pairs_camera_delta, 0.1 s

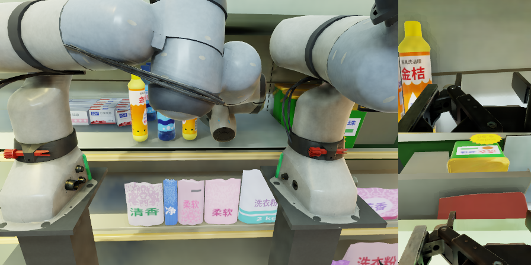R 482 -299 633, -2 60 80, -100 1 -4, 88. L 82 -194 1058, 2 -59 80, 100 5 2, 68. Camera 369, 2 -92 -38

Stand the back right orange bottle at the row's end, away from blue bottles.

L: position x=-6 y=+0 z=+5 rotation rx=-0.8 ry=-0.1 rz=-2.2 grip=+1
